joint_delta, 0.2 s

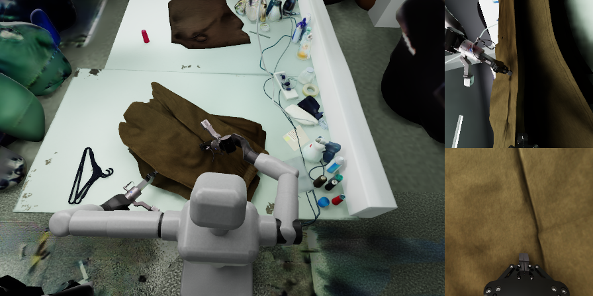R joints 64 14 -82 -71 86 36 -10, 522 129 111, 35 61 -71, 72 -66 -22, 0. L joints -64 92 130 -98 38 3 59, 334 350 130, 83 -55 -13, 1 25 -97, 0. Camera -149 -1 1288, 49 1 -87, 5 -100 2

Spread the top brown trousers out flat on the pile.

hold
